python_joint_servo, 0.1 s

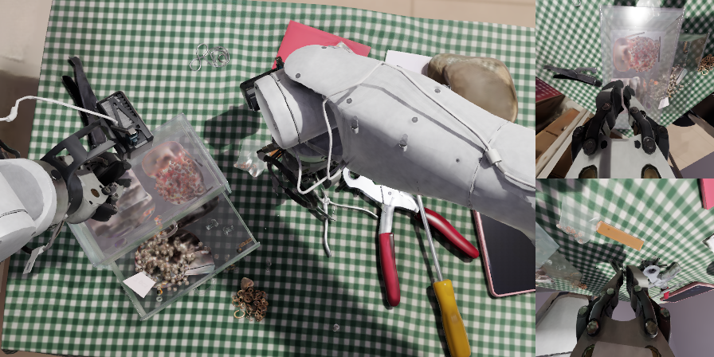R joints -5 -78 -23 -71 11 31 67, 381 -65 42, -12 -7 -99, 49 -87 0, 5. L joints 77 -42 -59 -118 46 -10 -65, 342 186 104, 28 -32 -90, -76 -65 -1, 0. Camera 215 -13 941, 17 1 -99, 7 -100 0
right.servo_j([-0.093, -1.360, -0.397, -1.233, 0.184, 0.542, 1.175])
right.gripper.move(0.005)
left.servo_j([1.342, -0.726, -1.027, -2.062, 0.808, -0.169, -1.133])
left.gripper.move(0.000)

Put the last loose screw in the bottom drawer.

right.servo_j([-0.090, -1.360, -0.396, -1.237, 0.185, 0.545, 1.178])
right.gripper.move(0.000)
left.servo_j([1.344, -0.725, -1.024, -2.058, 0.806, -0.171, -1.138])
